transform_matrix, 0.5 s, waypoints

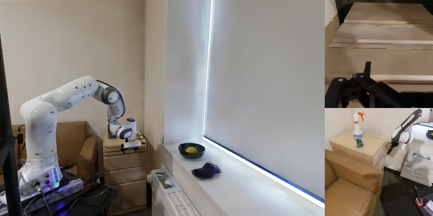R 686 42 -55, 23 24 -94, -71 70 1, 90. Camera -382 -806 542, 89 44 -14, 45 -89 2
matrix: -0.666 -0.710 0.226 0.686 -0.670 0.704 0.236 0.042 -0.327 0.006 -0.945 -0.055; gripper: 0.090

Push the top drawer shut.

matrix: -0.669 -0.707 0.230 0.690 -0.668 0.707 0.232 0.042 -0.326 0.002 -0.945 -0.056
